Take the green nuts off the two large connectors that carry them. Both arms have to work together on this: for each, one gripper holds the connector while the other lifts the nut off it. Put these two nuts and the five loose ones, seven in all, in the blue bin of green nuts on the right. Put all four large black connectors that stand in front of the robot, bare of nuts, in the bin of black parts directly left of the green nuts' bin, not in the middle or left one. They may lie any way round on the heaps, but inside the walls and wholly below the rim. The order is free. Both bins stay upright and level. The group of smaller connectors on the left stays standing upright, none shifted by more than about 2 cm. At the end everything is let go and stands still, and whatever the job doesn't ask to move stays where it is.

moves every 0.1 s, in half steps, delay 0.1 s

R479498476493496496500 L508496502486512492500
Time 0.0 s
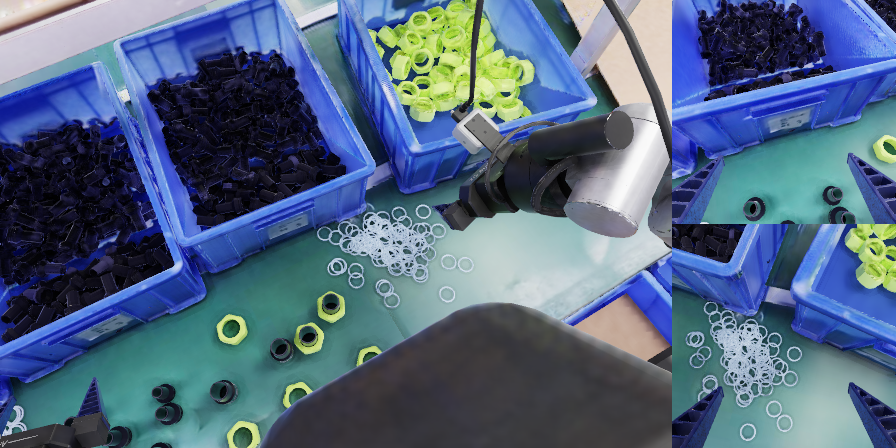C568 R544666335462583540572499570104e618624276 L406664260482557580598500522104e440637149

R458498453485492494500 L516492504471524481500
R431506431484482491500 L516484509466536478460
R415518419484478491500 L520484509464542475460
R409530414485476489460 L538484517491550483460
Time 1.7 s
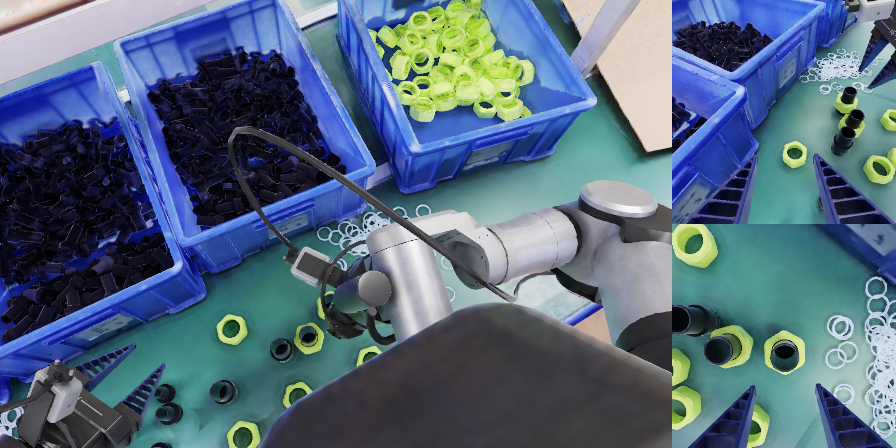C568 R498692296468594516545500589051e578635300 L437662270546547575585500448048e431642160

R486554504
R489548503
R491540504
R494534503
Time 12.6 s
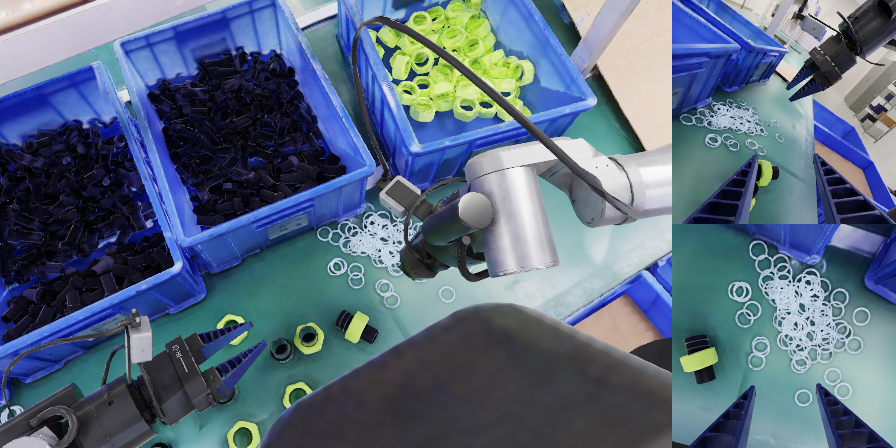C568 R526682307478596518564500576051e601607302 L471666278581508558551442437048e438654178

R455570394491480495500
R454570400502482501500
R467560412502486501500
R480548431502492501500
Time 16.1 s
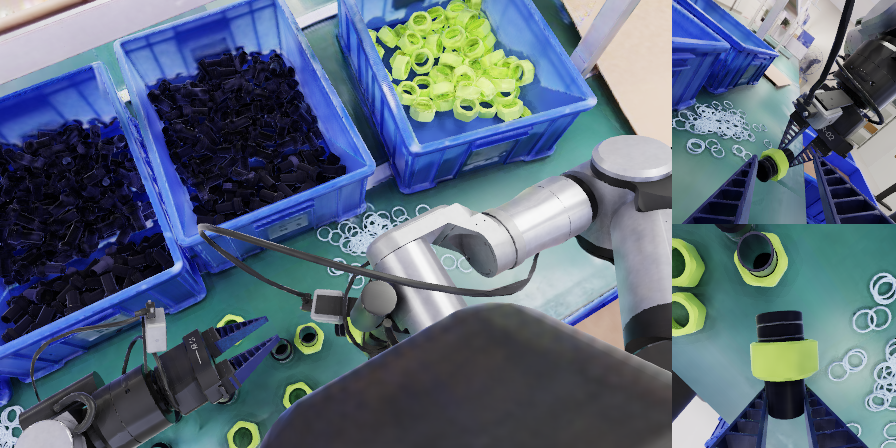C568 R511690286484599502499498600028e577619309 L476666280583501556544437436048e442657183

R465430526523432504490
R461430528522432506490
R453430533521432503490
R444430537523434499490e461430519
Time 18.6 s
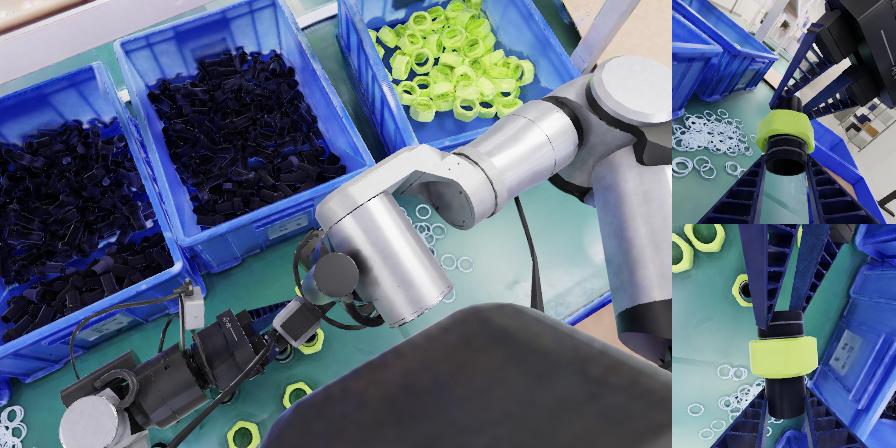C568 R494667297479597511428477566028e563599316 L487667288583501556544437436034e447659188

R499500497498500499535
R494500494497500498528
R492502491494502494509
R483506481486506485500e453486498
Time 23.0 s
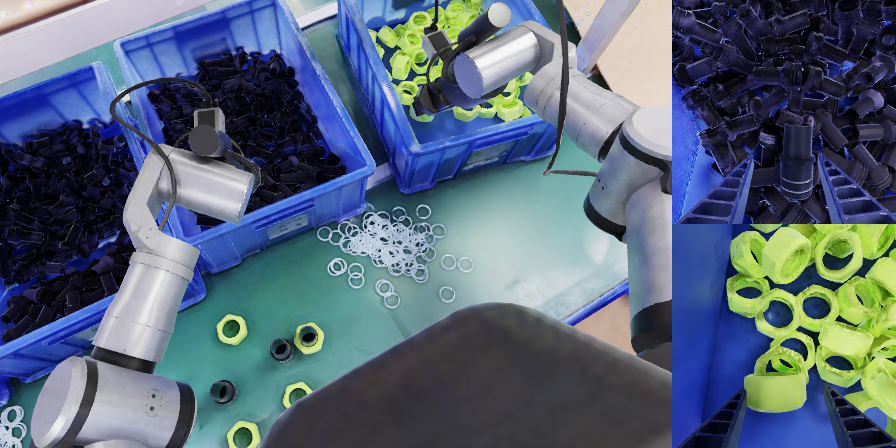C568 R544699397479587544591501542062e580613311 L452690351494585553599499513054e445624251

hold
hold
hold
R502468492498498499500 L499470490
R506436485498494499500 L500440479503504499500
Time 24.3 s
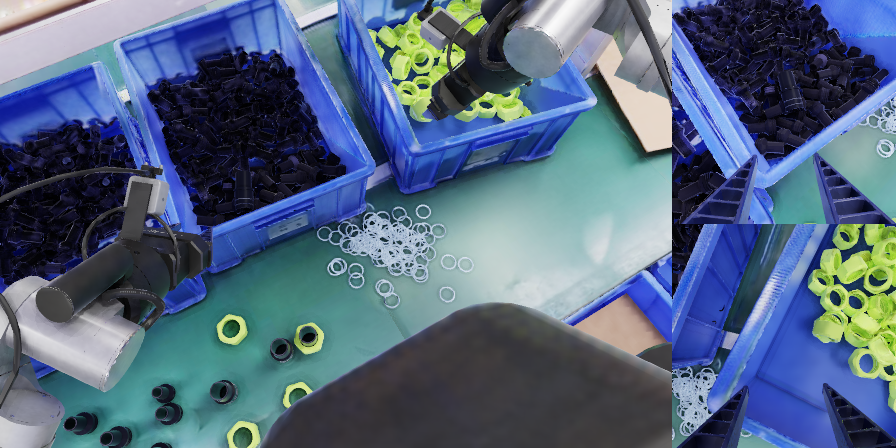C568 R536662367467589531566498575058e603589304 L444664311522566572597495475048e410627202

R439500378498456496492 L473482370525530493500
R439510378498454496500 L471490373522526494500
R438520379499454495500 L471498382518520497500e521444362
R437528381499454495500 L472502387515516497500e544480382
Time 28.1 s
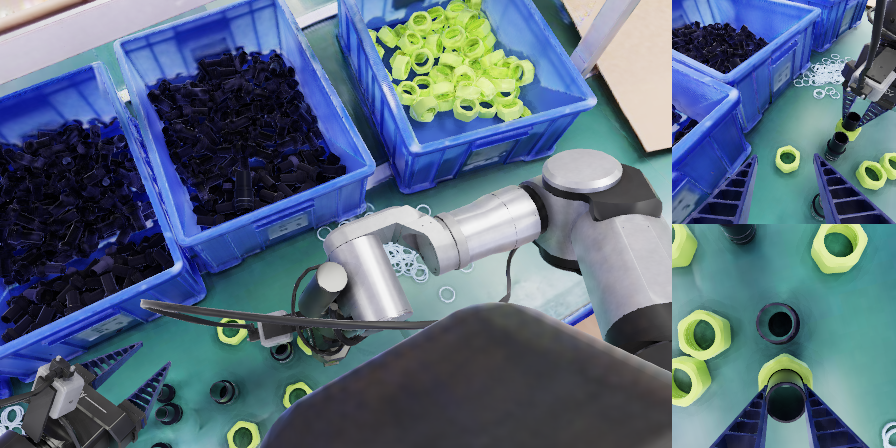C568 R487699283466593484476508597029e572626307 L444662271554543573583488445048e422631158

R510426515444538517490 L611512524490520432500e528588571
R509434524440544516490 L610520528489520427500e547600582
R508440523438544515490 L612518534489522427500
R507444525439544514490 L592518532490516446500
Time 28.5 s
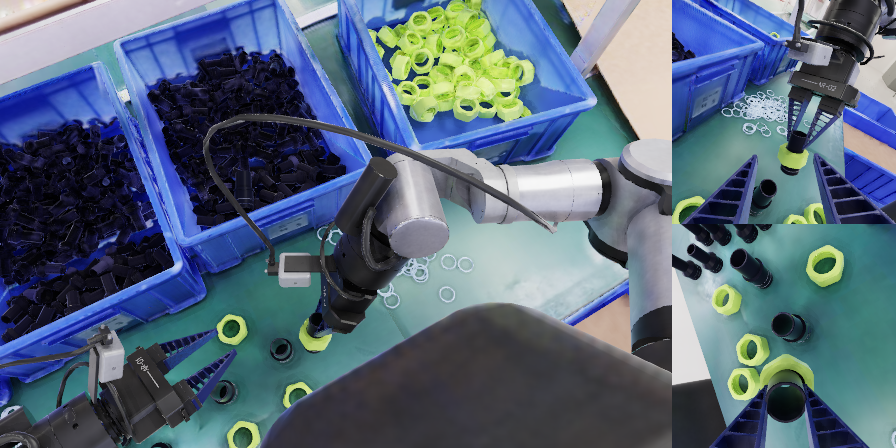C568 R489684284448574458499549587029e587622305 L467664277579513560557447437048e428645171

R507448525439544514490 L575516529493510464500e552552558
R507448525438544515490e548530456 L540506514497506482500e541534533
R506448526439544514490e543534453 L511502504499502495500
R505442528438544515490 L496500502
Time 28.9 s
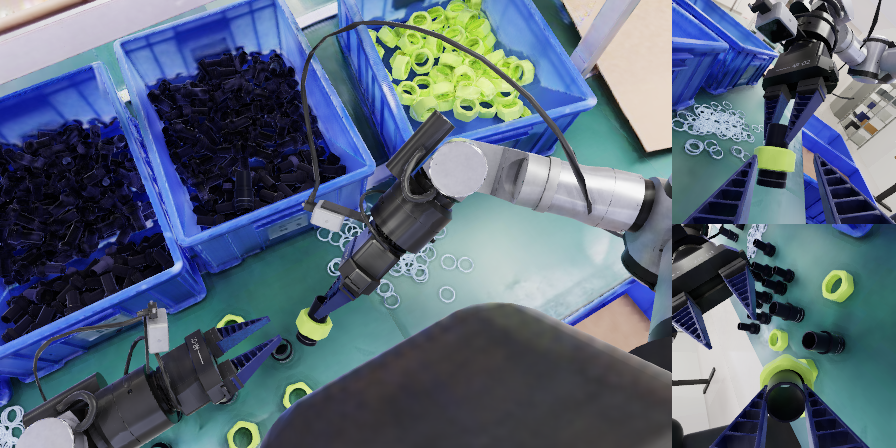C568 R490673288426546450515583554029e597626298 L476666280583502556544437436048e435653180

R505440531438542515490
R507464532450534511490
R505488531461528508490 Le519510504
R502498517479514504490 Le519510504
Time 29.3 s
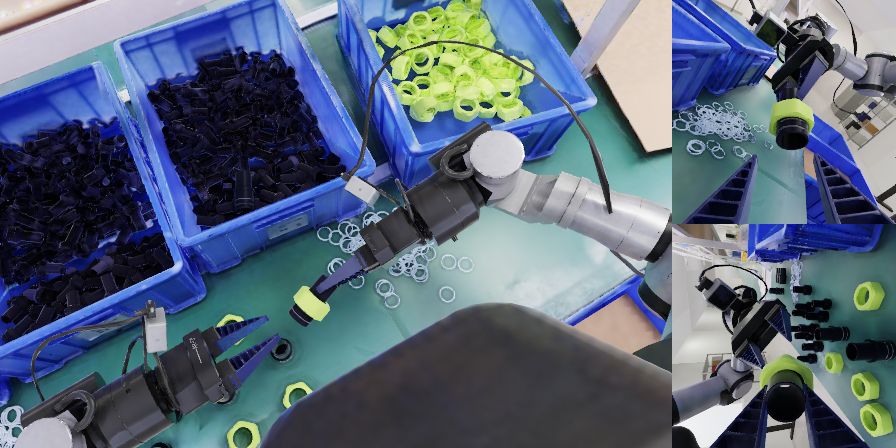C568 R492665294412521458516597516029e602630290 L476666280583502555544437436048e435653181

R501500507495504501490
R499496502
R497496501
R497496501
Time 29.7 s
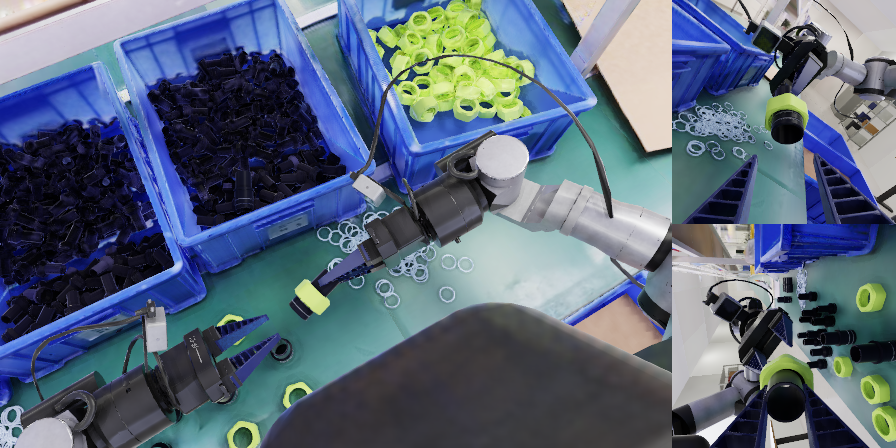C568 R492665295411520459516598513029e603632289 L476666280583502556544437436048e437654181

R497496501
hold
hold
hold
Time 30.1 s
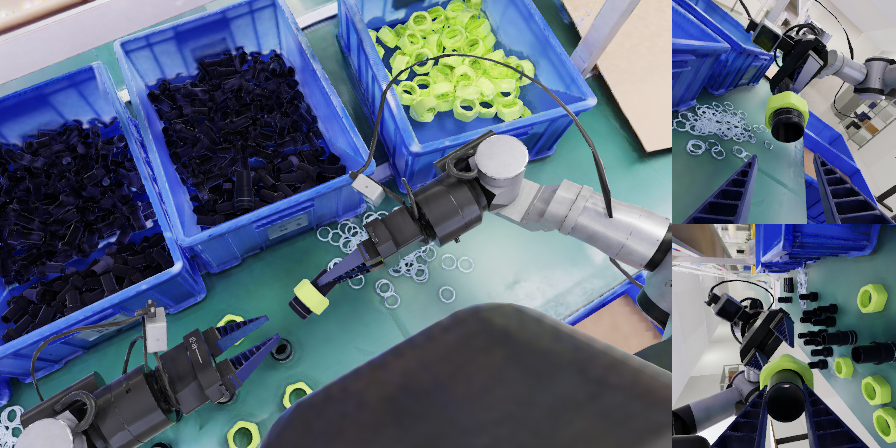C568 R492665295411520459516598513029e602632289 L476666280583502556544437436048e438655181

hold
L520504509
L538508517
L544502523
L538494526e527514522
L530490524e525514521
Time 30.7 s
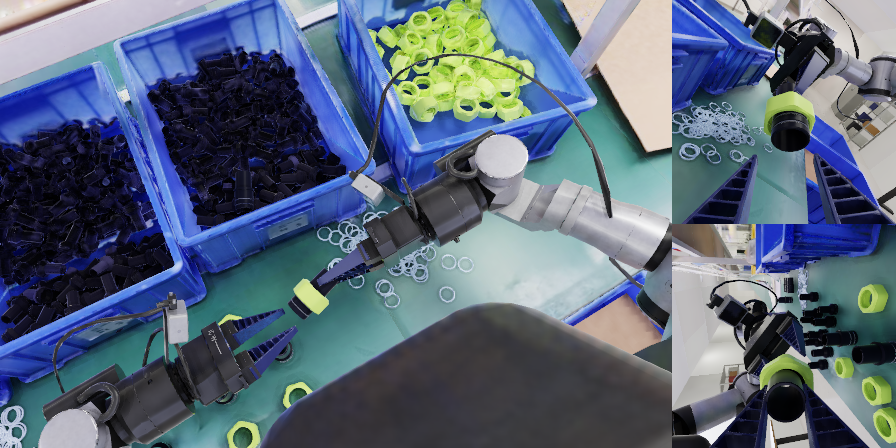C568 R491665295411520459516598513029e602632289 L484668285583502556544436437048e441656184

L522486522
L511492513503500499460
L506494506503500499460
L501500503500500500467
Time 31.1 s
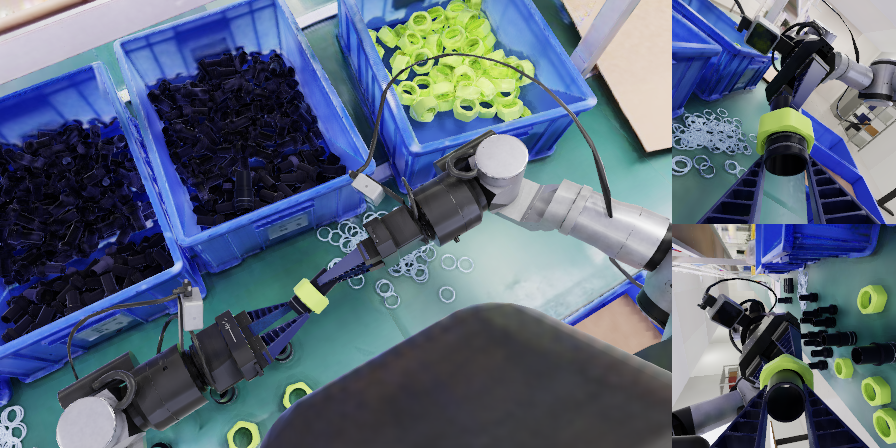C568 R492665295411520460516598513029e602632289 L487666287583501556544437436033e443658186

L499500502500500500468
L499500502500500500468
L499500502500500500468
R501500498500500500534
R499500497500500500534
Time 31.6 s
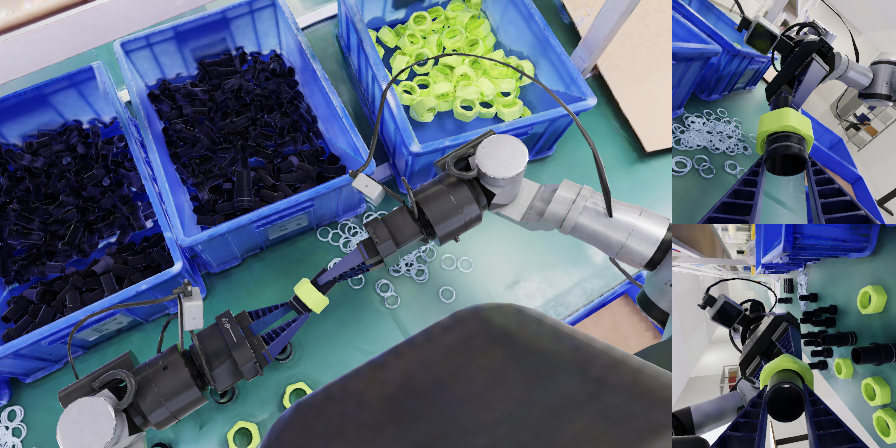C568 R491665295411520459516598513034e602632289 L486666287583501556544437436033e443658186

R499502495500500500528
R496504495500502500509
R486508488
R480510479
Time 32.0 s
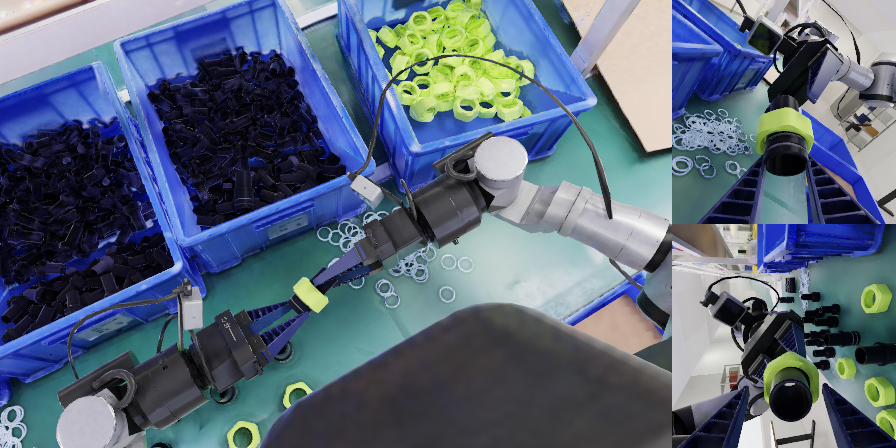C568 R490665293410519460515598513062e602632289 L486666287583501556544437436033e443658186

R485508482
R492506491
R497506498501500498460
R498504499500500500460
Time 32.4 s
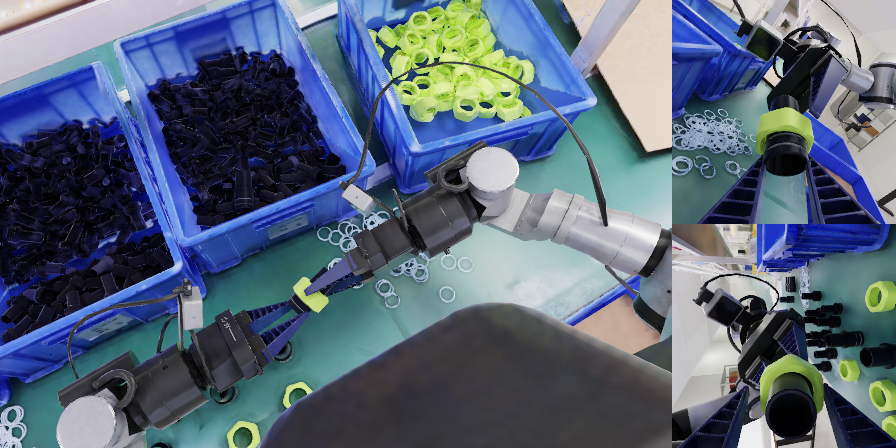C568 R488666291411519459515598513049e602633288 L486666287583501556544437436033e443658186

R499502502500500500460
R499502502500500500460
R499502502500500500460
R499502502500502500460
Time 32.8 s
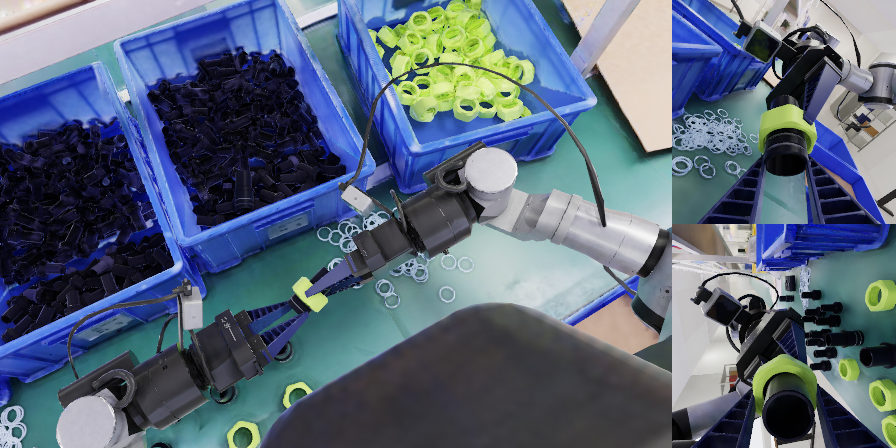C568 R488666291411519459515598513048e602633288 L486666287583501556544437436033e443658186

R519496520
R538490538
R550486554
R550486554
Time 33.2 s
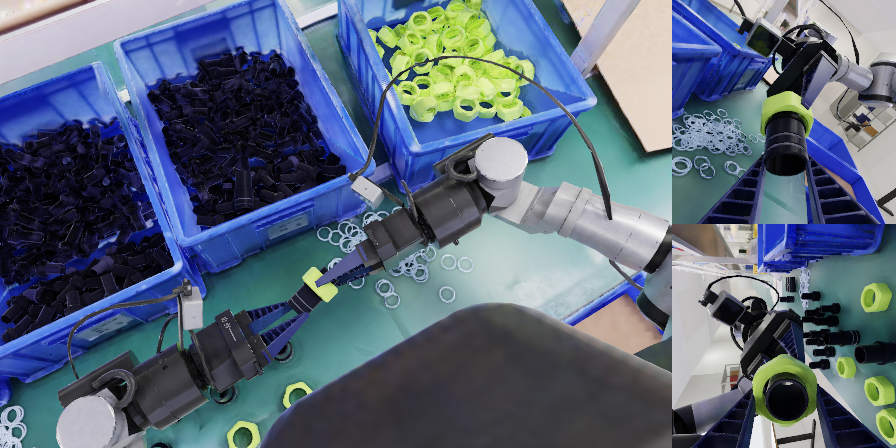C568 R494664296411519459515598513048e603631289 L486666287583501556544437436034e443658186

R562488570505506491490
R572490585508510486490
R584486599512516479490 L478494527498496508490
R592486605516520472490 L456488553497492514490
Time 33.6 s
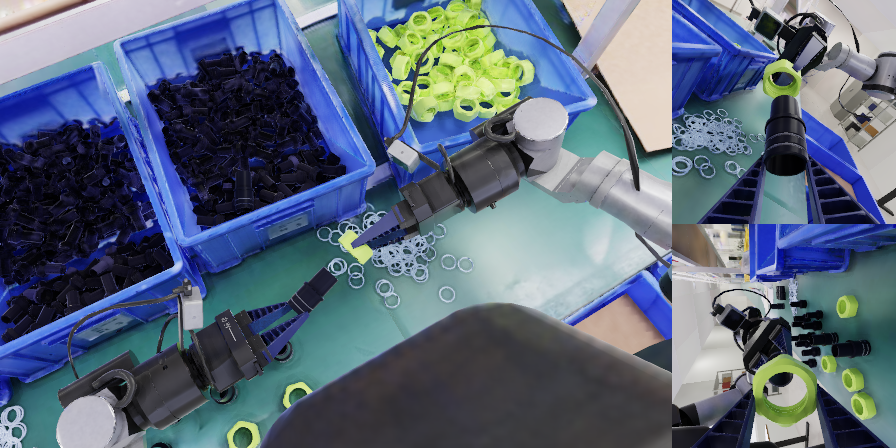C568 R508661312411529466525596516048e608622291 L485667289583503556545437437034e441657189

R594484609521524468490e539428499 L439474587492486526490
R594486606521526464490e534430496 L431472608486482536490
R593486608522528462490 L438468621489482544490
R592486610525530461490 L446478623487480548490e452450604
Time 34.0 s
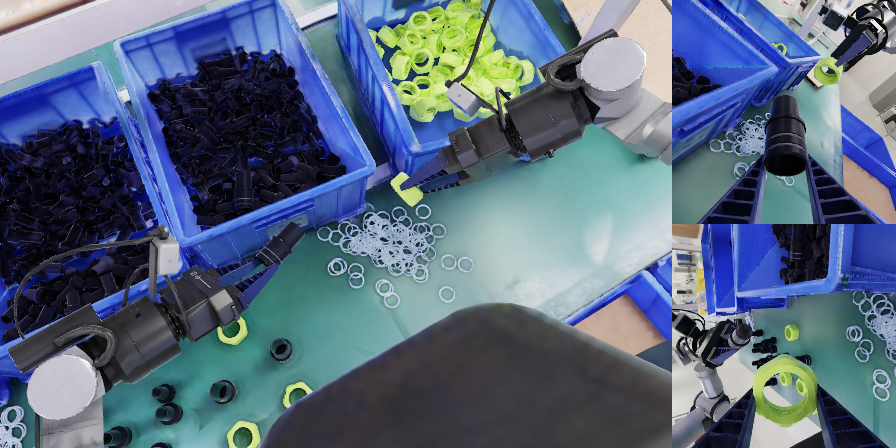C568 R528658335417555488552583522047e615606291 L471663310571528565567445450034e431650203

R592492610526530459490 L455496624486478549490e472448613
R592494610525530457490 L460508627485478551490
R589502611525532457490 L467532622483478550490
R587508614527532456490 L472548618482478547490
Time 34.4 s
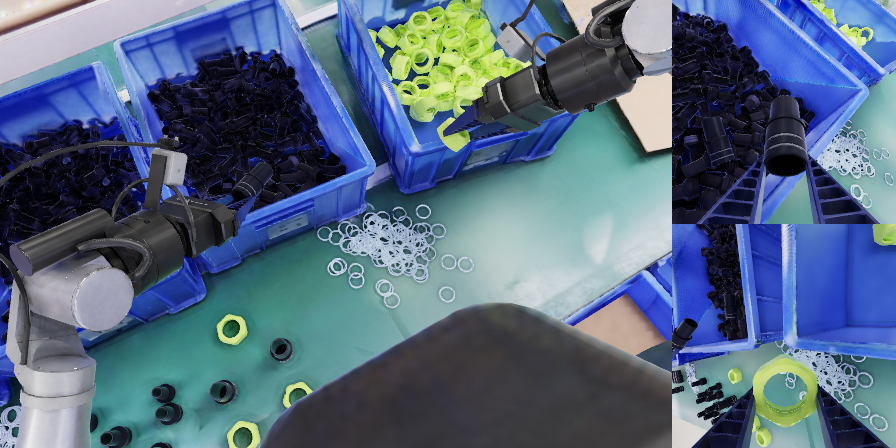C568 R547658358439578517579558520047e616593292 L461666336542558570591471470034e429639225

R582524611525530457490 L479574605482480543490
R577534611524528458490 L481588598484482539490
R567554605524526463490 L485588574488486530490
R563566600522526466490 L486578557491488520490
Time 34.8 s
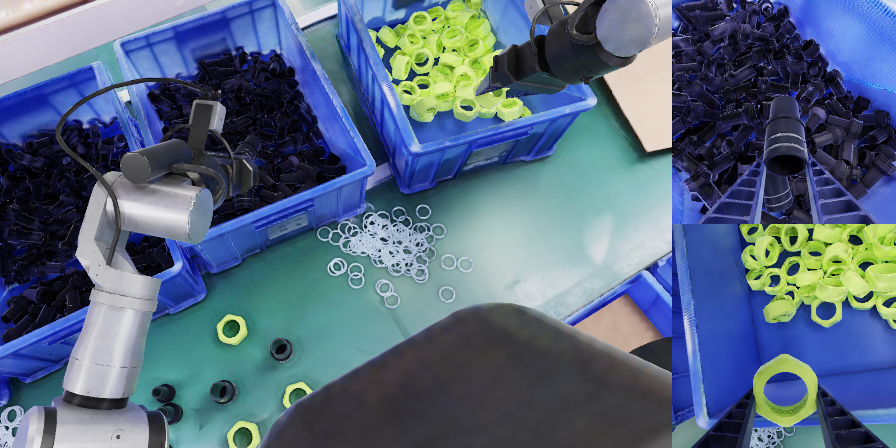C568 R565666382473586543596526508047e611594297 L458682357514573567599495484034e440630245

R554584591518524469490 L490560533494494510523
R549592588517522470490 L497546514496498502523
R537594572514518476490 L495524504498498499519
R533590563511516481490 L500508500
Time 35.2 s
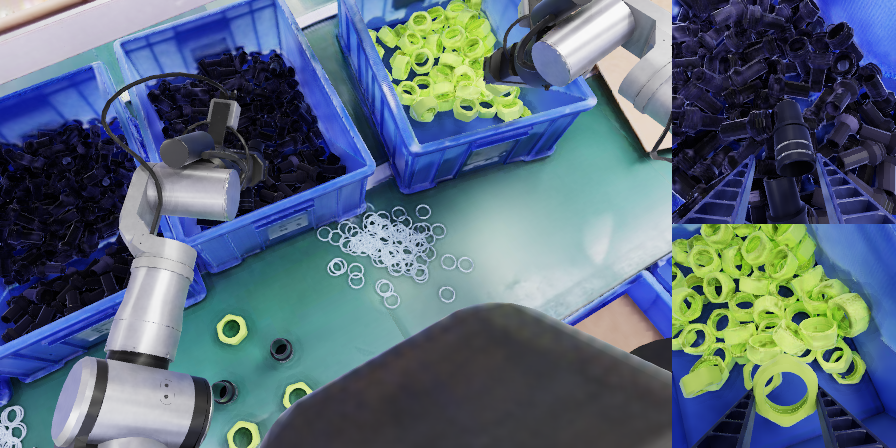C568 R575684399499583556600505495047e600606304 L456691361509575565599500487055e449625252

R519568539505508491516 L503498502
R510546519501504498516 L504498500e492490502
R506520510501502498514 Le492490502
R502508504 L495498501
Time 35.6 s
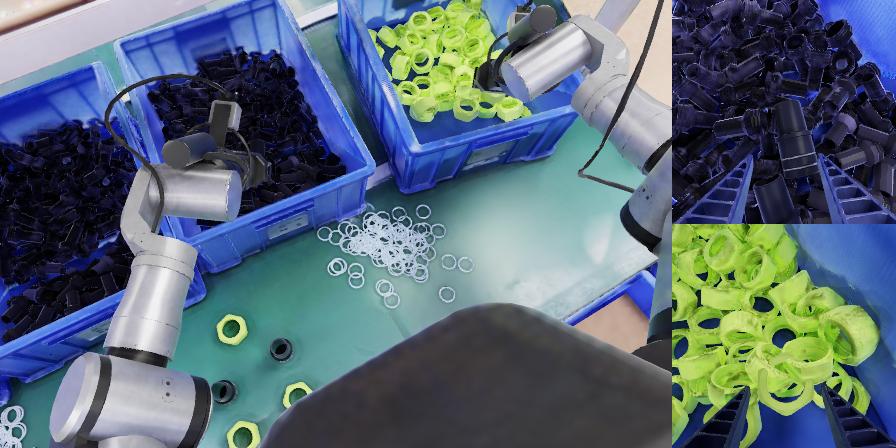C568 R578695404505582557600501491062e591613307 L456691361509575565599499487055e449624253

R501498503
hold
R495470485 L501470489
R491442472 L496440479
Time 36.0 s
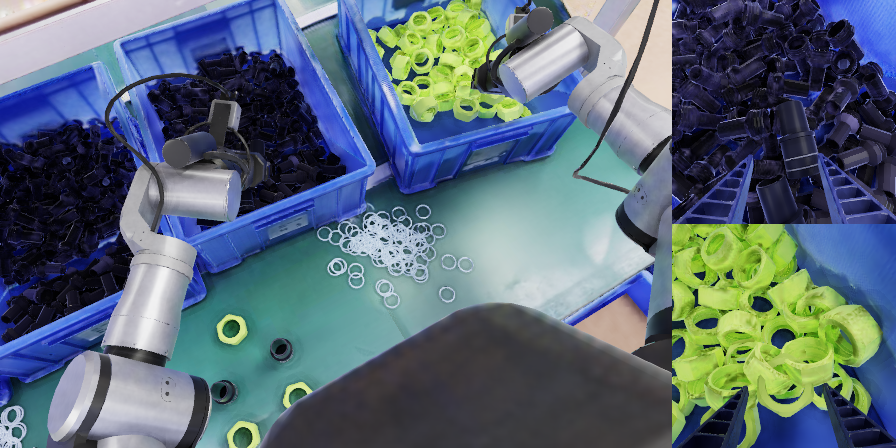C568 R577693404505582557599501490063e594611306 L456689361509576565599498488055e446624251

R474418444500494500500 L496406459
R459410419500492500500 L500388440
R445414402499488497500 L498400446
R440426395498484496500 L504424456
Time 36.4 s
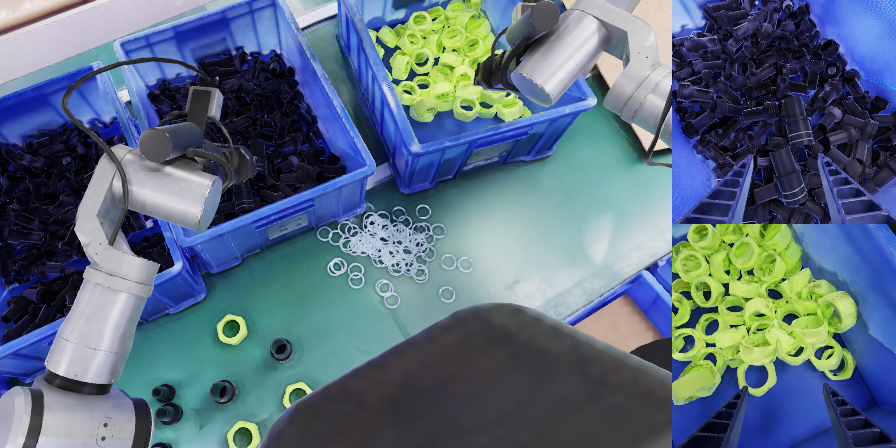C568 R571675389504582557600500493063e605600302 L454668351508575566599499488055e434624245

R434438389498478496500 L504466472
R432446385498474496500 L503494490
R428460380496470495500 L504508493
R428468380496468495500 L503508495
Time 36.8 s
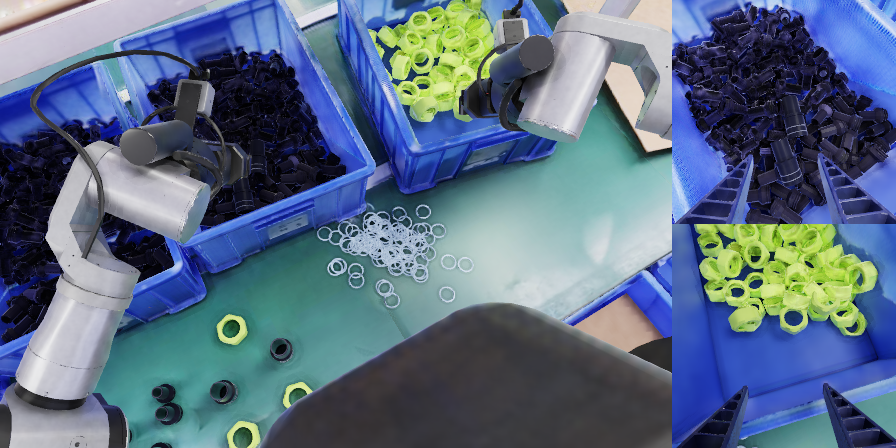C568 R557663366496583556599498510063e612589297 L454663348509575566599499487055e430623243

R426480380494462494500 L503508495
R426486380493458492500 L502508497
R423496380491454492500e488526514 L501504498
R419504380486450492500e476548526
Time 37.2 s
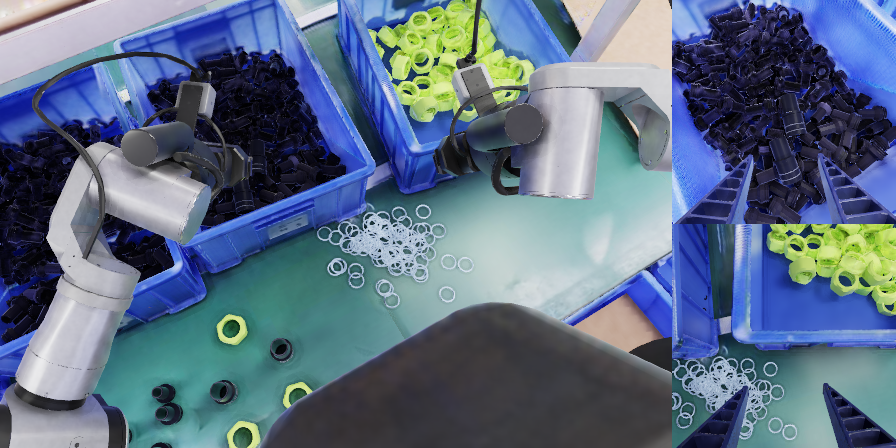C568 R541661341485586548592494539063e610588298 L455664348509575565599499487055e430623243

R421516381481446489500
R419520384481442489500
R420530385481442489500
R422534386481440489500
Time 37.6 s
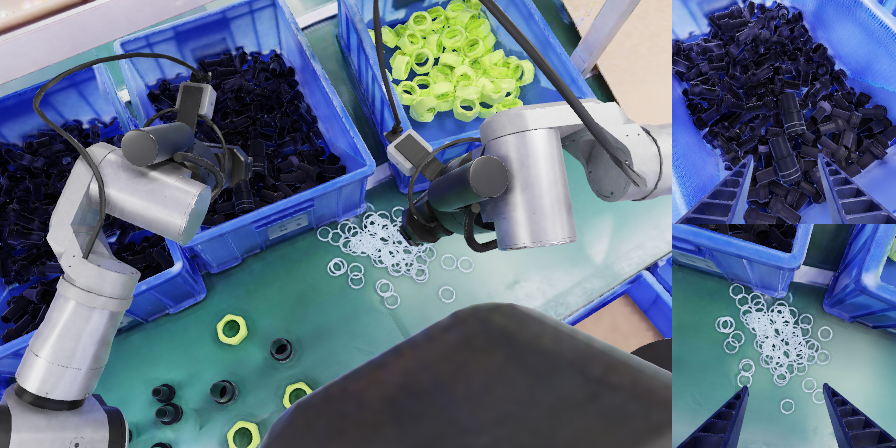C568 R525666316477594527568495573063e600600305 L455664348509575565599499487055e430623243

R424542387484438491500
R426548391490438494500
R428556392491438495500
R429560395490440497500
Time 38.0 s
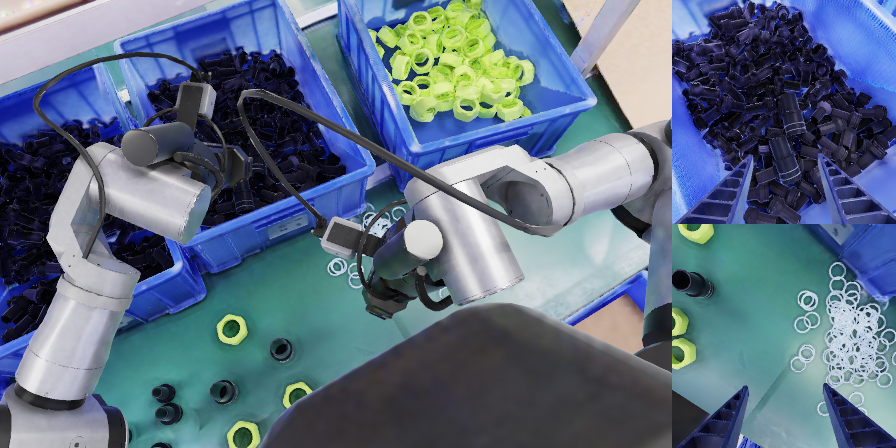C568 R509675293474596507528500596063e582613310 L455664348509575565599499487055e430623243

R432566397489442499500
R431570399488444500500e416548489
R434574402496452502500e412550480
R435576408506458506500
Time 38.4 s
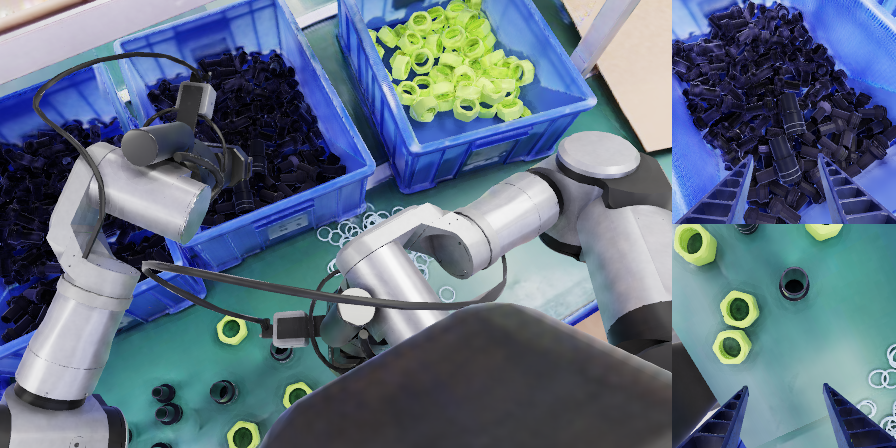C568 R493689272474596492487505599063e564624308 L455664348509575565599499487055e430623243

R451564421507468504500
R462552441506478501500
R479528472504490500500
R495510493
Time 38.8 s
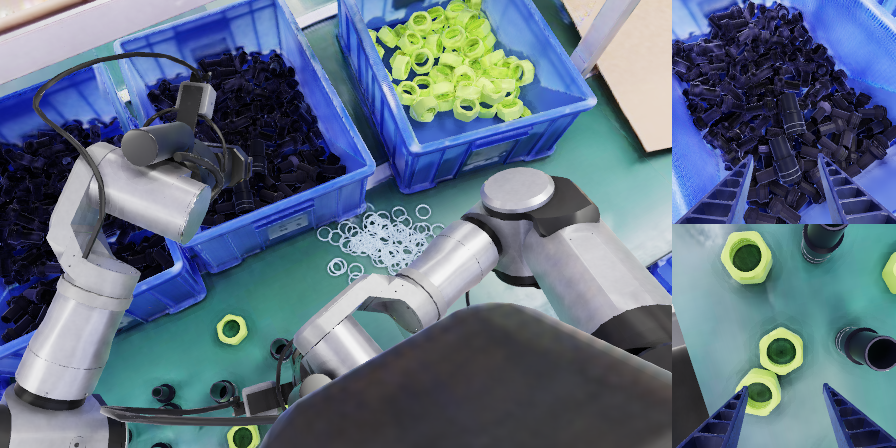C568 R485700259473596491470501595063e553632303 L455664348509575565599499487055e430623243

hold
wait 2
R494526499
R486552497
R488560493
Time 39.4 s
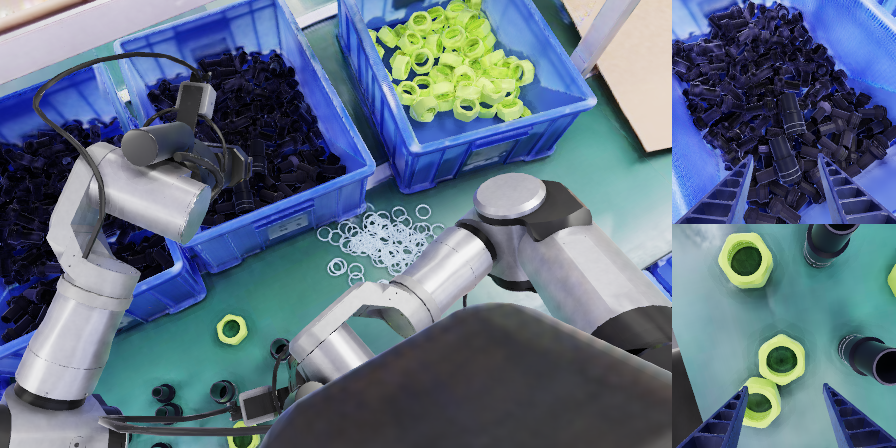C568 R483705260473596492470500595063e551634301 L455664348509575565599499487055e430623243

R490554494
R491544495
R493536496
R497520498498502499460
